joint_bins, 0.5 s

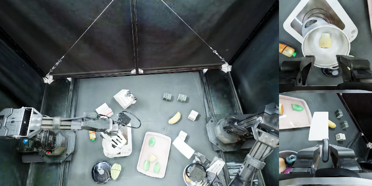R joints 58 3 27 -34 98 96, -125 -256 157, 75 19 -63, 61 -56 56, 14. L joints 1 3 21 -7 71 -45, -25 150 119, -11 8 -99, -68 -73 2, 43. Camera -175 1 1009, 42 -1 -91, -6 -100 -2

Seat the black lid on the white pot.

155 104 161 136 110 192 0 92 104 153 124 122 94 172
